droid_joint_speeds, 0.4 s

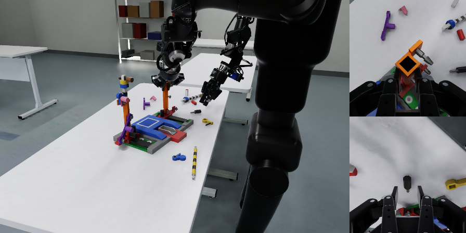R joints 76 -42 -39 108 98 0 20, 317 -188 54, 38 33 -86, -66 75 0, 36. L joints -96 3 37 -74 60 0 -1, 449 -41 152, 40 -57 -72, -82 -58 1, 22. Camera 28 912 470, 34 -85 -40, -93 -37 0

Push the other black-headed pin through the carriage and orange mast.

[0.00, 0.00, 0.00, 0.00, 0.00, 0.00, 0.00, 0.59, 0.10, 0.04, -0.13, 0.02, 0.14, -0.08, 0.06, 1.00]
